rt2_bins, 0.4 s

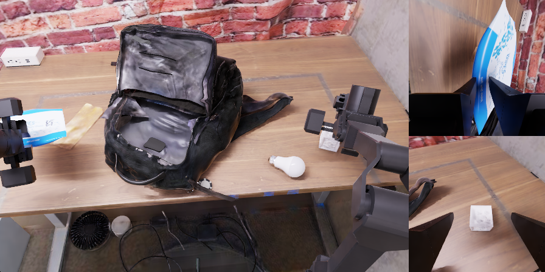R 411 -432 118, 70 -30 -64, -40 -91 -1, 86. L 378 361 192, 67 7 -74, 74 9 67, 16. Camera -120 -25 739, 65 -4 -76, -9 -100 -2

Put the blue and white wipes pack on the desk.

0 128 128 128 128 128 128 1 136 145 102 126 129 135 225
